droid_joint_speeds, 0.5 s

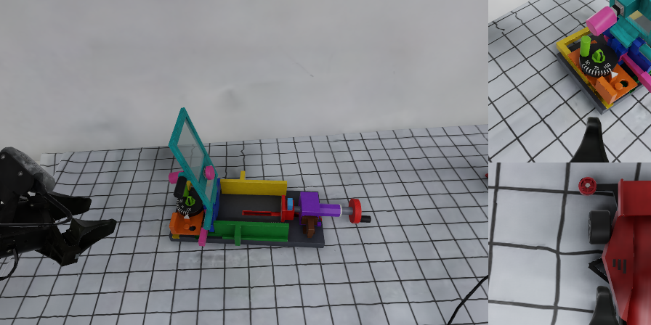R joints -38 131 -98 24 48 -60, 427 -575 26, 36 5 -93, 10 -99 -1, 47. L joints 34 66 -39 -59 62 99, 277 273 206, 60 -49 -63, -63 -77 0, 58. Camera 24 39 577, 69 2 -72, -1 -100 -4

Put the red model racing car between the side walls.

[0.00, 0.00, 0.00, -0.01, 0.00, 0.03, 1.00, 0.00, 0.00, 0.00, 0.00, 0.00, 0.00, 0.41]
